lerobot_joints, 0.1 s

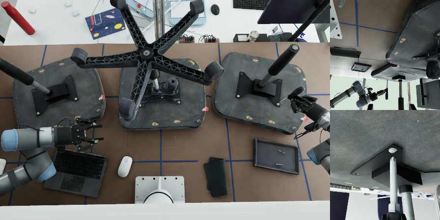R joints 63 -104 76 24 98 218, 499 -695 198, 80 36 -47, -41 91 -1, 22. L joints -34 -82 -117 -184 -111 161, 303 244 322, 17 -89 -43, 98 21 -4, 54. Camera 124 -29 1131, 32 0 -95, -2 -100 0
{"right_j1.pos": 62.6, "right_j2.pos": -103.8, "right_j3.pos": 75.9, "right_j4.pos": 23.8, "right_j5.pos": 98.1, "right_j6.pos": 217.9, "right_grip.pos": 26, "left_j1.pos": -34.3, "left_j2.pos": -81.9, "left_j3.pos": -116.8, "left_j4.pos": -183.7, "left_j5.pos": -111.2, "left_j6.pos": 161.1, "left_grip.pos": 62}

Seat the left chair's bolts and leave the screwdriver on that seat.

{"right_j1.pos": 62.5, "right_j2.pos": -103.7, "right_j3.pos": 75.6, "right_j4.pos": 24.1, "right_j5.pos": 98.0, "right_j6.pos": 218.1, "right_grip.pos": 0, "left_j1.pos": -33.3, "left_j2.pos": -81.0, "left_j3.pos": -117.1, "left_j4.pos": -185.0, "left_j5.pos": -111.5, "left_j6.pos": 164.2, "left_grip.pos": 62}
